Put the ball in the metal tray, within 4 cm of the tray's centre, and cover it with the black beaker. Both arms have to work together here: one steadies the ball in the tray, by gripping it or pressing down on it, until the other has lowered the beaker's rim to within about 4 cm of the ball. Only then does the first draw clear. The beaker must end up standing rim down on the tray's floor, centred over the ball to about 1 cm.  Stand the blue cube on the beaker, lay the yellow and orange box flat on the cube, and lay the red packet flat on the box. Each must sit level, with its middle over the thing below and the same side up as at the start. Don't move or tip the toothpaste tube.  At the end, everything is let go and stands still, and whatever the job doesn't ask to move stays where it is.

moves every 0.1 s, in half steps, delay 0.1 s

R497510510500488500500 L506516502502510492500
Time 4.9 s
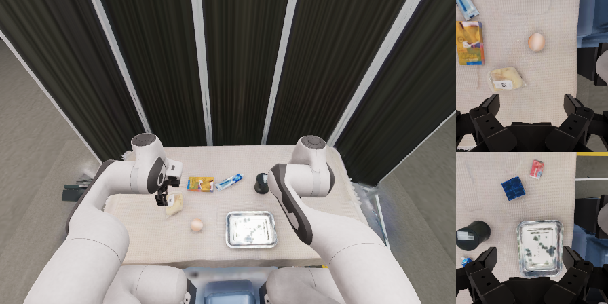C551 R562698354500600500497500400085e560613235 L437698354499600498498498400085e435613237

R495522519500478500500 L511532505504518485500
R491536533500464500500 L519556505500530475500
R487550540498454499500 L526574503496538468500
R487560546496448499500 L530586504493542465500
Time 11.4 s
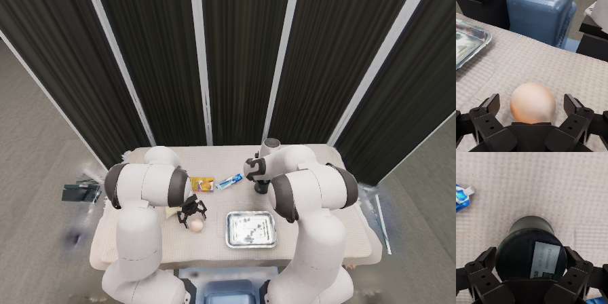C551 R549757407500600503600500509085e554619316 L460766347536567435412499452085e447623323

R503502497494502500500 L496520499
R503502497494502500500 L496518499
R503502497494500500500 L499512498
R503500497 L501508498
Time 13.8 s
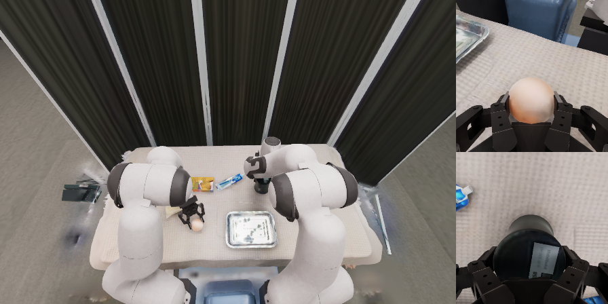C551 R549757407500600500600500509079e554620317 L460769347535568436412500453051e448624324

R501500498 L499502496500500500460
R498500499 L499502496500500500460
R498500499 L499502496
L499502496
R501500498
R500500500
R501500498 L502472499
L504444499
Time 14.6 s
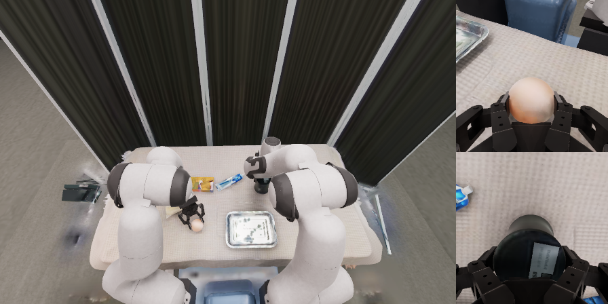C551 R549757407500600500600500509079e554620317 L460769347535568436412500453051e447623323

R500500500 L530428498496498499490
R500500500 L552420498492498498490
R500500500 L561428496490496499490
L576448494488496499490
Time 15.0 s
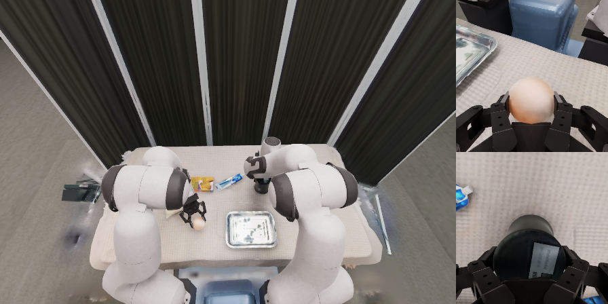C551 R549757407500600500600500509079e554620317 L465760347537566435412502452051e447621319

R501500498 L591464494488494499490
R501500498 L601476496486492496490
R501500498 L579482499488492499490
R500500500 L580484503486492496490
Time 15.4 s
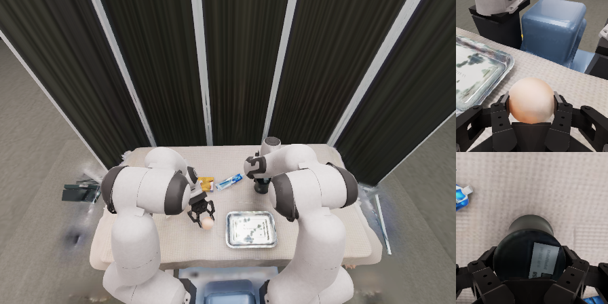C551 R549757407500600500600500509079e554620317 L477756345540563433413502450051e449619317

R501500498 L583486508485492496490
R500500500 L595488509485490496490
L578494511486494498490
R501482498 L582502510486494498490
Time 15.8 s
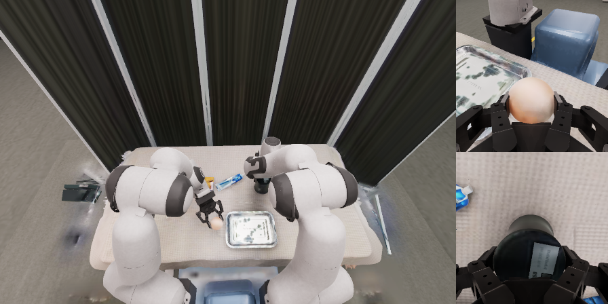C551 R549757407500600500600500509079e554619317 L489754344544559432415502447051e451620317

R499464496 L587504509485494496490
R499446496 L599506508483492493490
R501446496 L580506509485494496490
R505436481502498501490 L582510510485494496490
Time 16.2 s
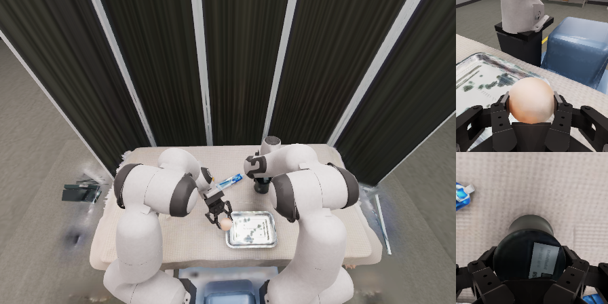C551 R549754407500600499600500510079e554618315 L500755343548554431417502444051e454622320

R508432463502496499490 L589512510483494495490
R513430444 L599514510483492493490
R512440447500496500490 L582512510485494496490
R515444429500494500490 L584514510485494496490
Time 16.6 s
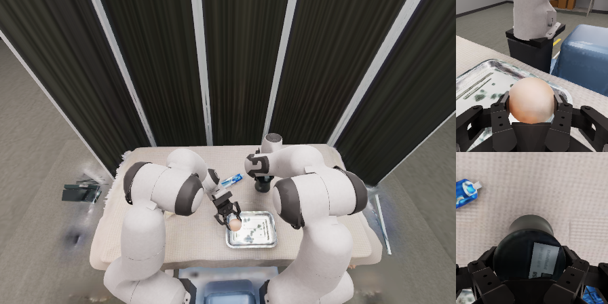C551 R549747403500600499599500511079e556614309 L512757342552549430419502442051e457626323

R518450418502492501490 L591516510485494496490
R520452402502488501490 L601516511483494493490
R518460418502490501490 L582514512485496496490
R513458414502490501490 L561528512488496497490
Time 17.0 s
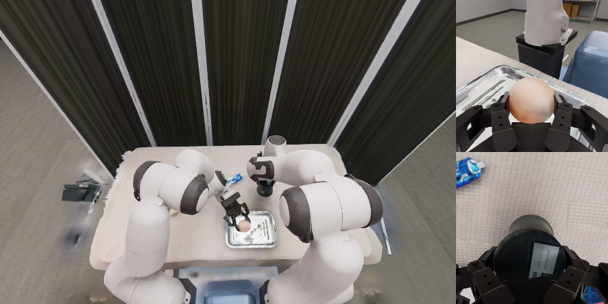C551 R551743393500600498599500516079e558610299 L523759342555545429420502440051e461630326

R510456411504490501490 L542540513490496497490
R508456401504488501490 L531550515490496497490
R507460419504490501490 L525542515492498498490
R496460416504490501490 L522538516
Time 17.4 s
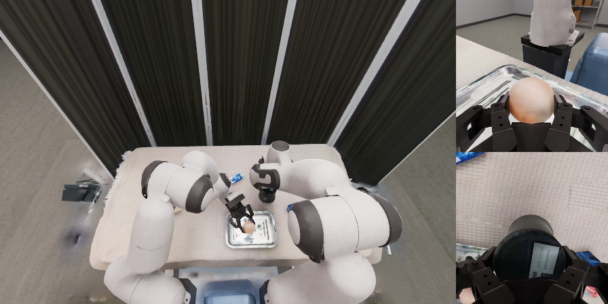C551 R552739382500600499598500521079e560607288 L526764341556542428421500439051e463635329

R486460413504488501490 L521532516
R477462402502486501490 L520528518
R480468422502488501490 L518522517
R469468423504488501490 L519516515
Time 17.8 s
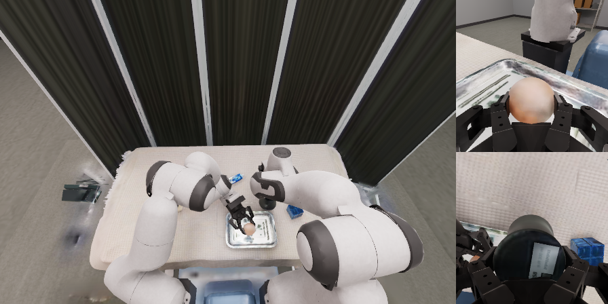C551 R550736370500600498597500526079e562605277 L527767342555541427421499439051e464638332

R457470422504488501490 L517512515
R446472417504486501490 L517508515
R454476432504490501490 L517508515
R448476432504492501490 L517508515
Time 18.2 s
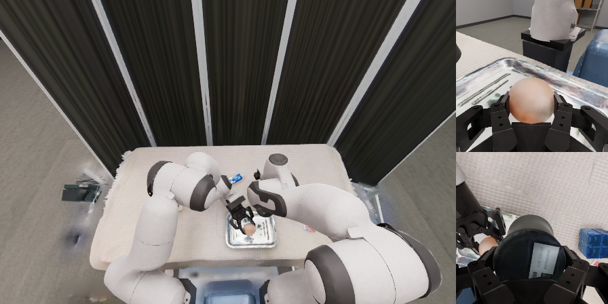C551 R544734361501600498594500533079e563605267 L527768342555541427421499439051e465639332

R447478436504494501490 L513508514
R442480439503496503490 L508508510
R443482443503496503490 L502508507
R456484457 L501506504
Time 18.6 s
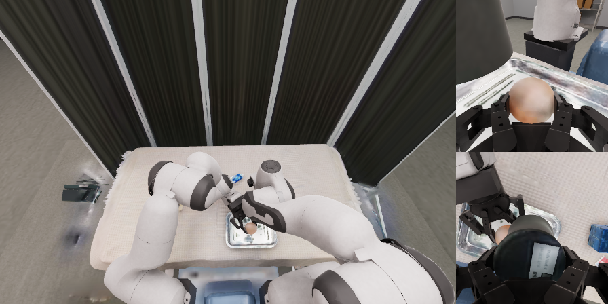C551 R537733353502600499592499538079e564605259 L529768343556540428421500439051e465640333

R462484463 L499504504
R470484467503502505490 L499504502
R469486469503502505490 L498504501
R470486471503502505490 L498504501
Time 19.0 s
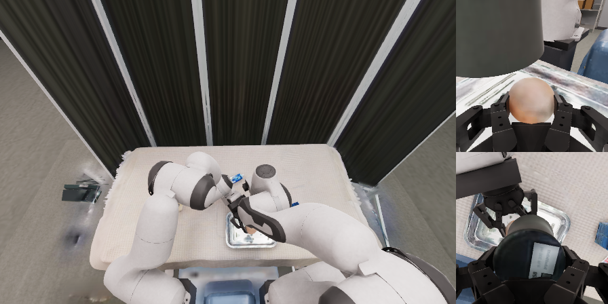C551 R534732349502600499591498540079e565606256 L529768343556540428421500439051e464641334

R472486474500502506490 L498504501
R474488474500502506490 L498504501
R473488476 L498504501
R473488476 L498504501
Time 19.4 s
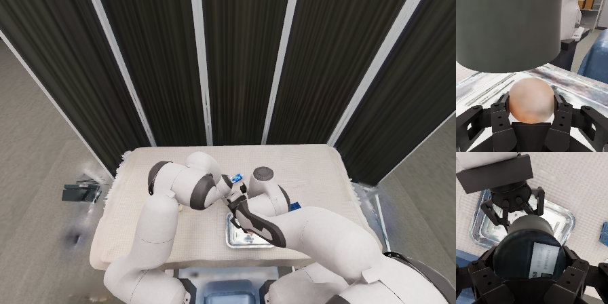C551 R531732347502600499591499542079e566607254 L529768343556540428421500439051e464641334

R477488479 L498504501
R482488483 L498504501
R485488486 L498504501
R487490488501504504490 L498504501
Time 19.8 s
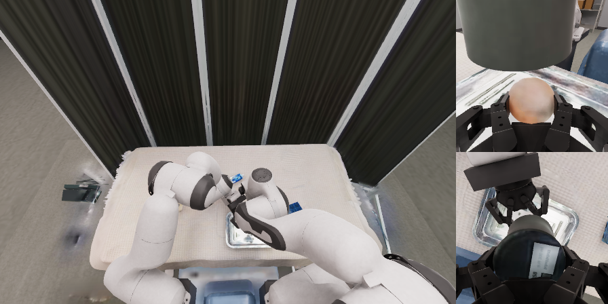C551 R530732346502600499591499542079e566607253 L529768343556540428421500439051e464641334

R487490488 L498504501
R486490490 L498504501
R488490491 L498504501
R493492494 L498504501
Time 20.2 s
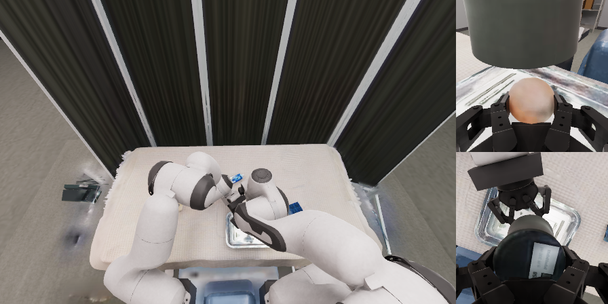C551 R529731345501600499591500541079e567607251 L529768343556540428421500439051e464641334

R499496496 L498504501
L498504501
L498504501
L498504501
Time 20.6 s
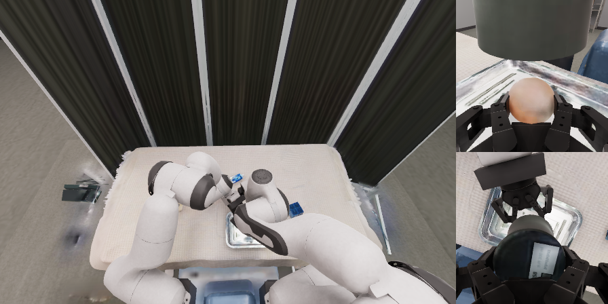C551 R528730344500600500591500540079e568608250 L529768343556540428421500439051e464641334

L498504501
L498504501
L498504501
L498504501
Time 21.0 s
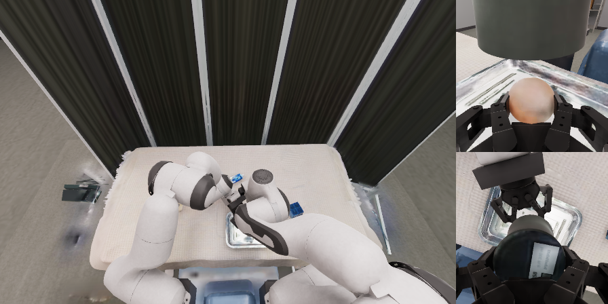C551 R529730344500600500592500540079e568607250 L529768343556540428421500439051e464641334

L498504501
L498504501
L498504501
R499518504 L498504501
R499530502 L498504501
R499534504 L498504501
R498538506
R498536508 L498504499
R498532508
